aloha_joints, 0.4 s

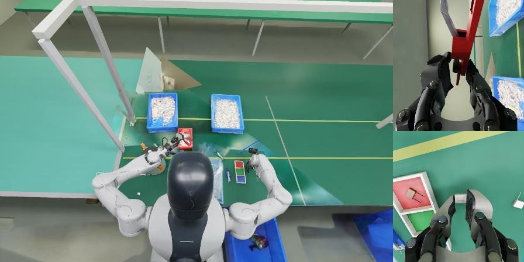R joints -33 -28 19 -69 -6 16 48, 466 -488 44, 29 -6 -96, -17 -98 1, 15. L joints 25 -39 -8 -99 118 16 -7, 545 68 333, 72 -70 1, 5 3 -100, 19. Camera -108 -20 1408, 55 -1 -84, 2 -100 2
[0.435, -0.689, -0.141, -1.732, 2.058, 0.287, -0.129, 0.15, -0.568, -0.481, 0.337, -1.203, -0.103, 0.280, 0.845, 0.13]

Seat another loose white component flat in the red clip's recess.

[0.435, -0.689, -0.141, -1.732, 2.058, 0.287, -0.129, 0.05, -0.510, -0.379, 0.348, -1.560, -0.143, 0.365, 0.931, 0.00]
